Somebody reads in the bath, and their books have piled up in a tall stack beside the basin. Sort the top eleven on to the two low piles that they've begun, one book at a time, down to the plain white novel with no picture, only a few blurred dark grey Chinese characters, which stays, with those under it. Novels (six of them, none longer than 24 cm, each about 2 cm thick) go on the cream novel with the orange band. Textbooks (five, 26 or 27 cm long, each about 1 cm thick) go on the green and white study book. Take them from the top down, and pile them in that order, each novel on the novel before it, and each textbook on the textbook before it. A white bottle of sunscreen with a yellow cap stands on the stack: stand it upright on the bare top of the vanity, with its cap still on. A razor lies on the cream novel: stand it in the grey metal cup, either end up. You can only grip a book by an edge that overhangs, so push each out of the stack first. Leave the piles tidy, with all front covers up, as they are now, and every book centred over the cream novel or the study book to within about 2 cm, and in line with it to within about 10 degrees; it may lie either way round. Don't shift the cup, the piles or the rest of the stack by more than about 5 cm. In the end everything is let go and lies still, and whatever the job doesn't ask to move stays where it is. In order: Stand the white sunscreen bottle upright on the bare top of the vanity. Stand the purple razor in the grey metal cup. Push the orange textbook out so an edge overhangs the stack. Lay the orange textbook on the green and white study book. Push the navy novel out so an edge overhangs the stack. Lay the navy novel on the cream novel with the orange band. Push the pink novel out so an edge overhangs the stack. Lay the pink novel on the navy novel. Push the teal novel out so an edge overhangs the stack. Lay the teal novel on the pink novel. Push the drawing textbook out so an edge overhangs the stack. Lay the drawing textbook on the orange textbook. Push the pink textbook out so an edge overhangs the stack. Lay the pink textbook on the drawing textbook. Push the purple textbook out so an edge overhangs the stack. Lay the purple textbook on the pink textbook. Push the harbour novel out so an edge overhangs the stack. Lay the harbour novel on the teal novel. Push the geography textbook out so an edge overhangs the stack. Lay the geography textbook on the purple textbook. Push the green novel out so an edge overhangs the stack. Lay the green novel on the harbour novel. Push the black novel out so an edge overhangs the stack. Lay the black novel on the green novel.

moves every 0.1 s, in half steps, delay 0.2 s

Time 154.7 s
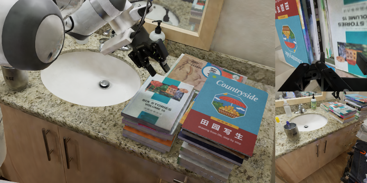C544 R535652433560573468443567547060e453564349

R583486510528512512500
R570492511525510510500
R577492511526512508500
R579496515528514509500
R591498516529516510500
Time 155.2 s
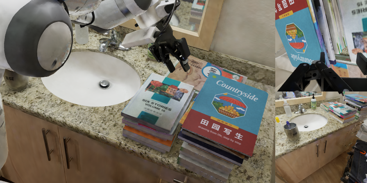C544 R548648432553580473444558560060e457564348

R580502518524512507500
R585502517525514505500
R590504517527514506500
R599502519530516509500
R588502516524514507500
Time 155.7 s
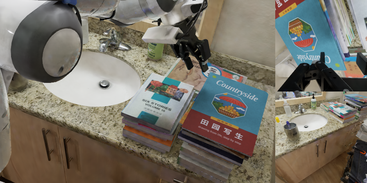C544 R561645431546586479448545573060e462566349

R594502515525514505500
R597502517525516505500
R606502519530518506500
R594504515524514504500
R599504514524514504500
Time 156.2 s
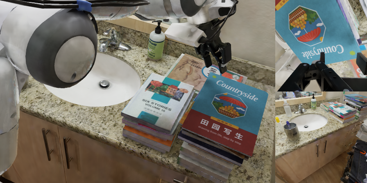C544 R575643430538591487454531583060e469569351

R604504515525516505500
R614504514528518505500
R599506511522516503500
R589524507519514503500
R574540509517512504500
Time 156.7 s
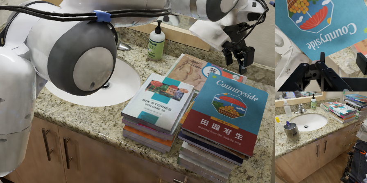C544 R590641430534594496461517591060e477575353

R562548508515512503500
R558546508513510502500
R546542507512508501500
R536538508511506498500
R529534507509504497500
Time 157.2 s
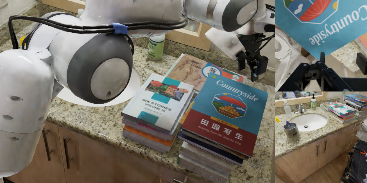C544 R598647429530595499466511593060e483580355

R522532507509504497500
R518532505508504498500
R518534502508504498500
R517534500508504498500
R517530500508504498500
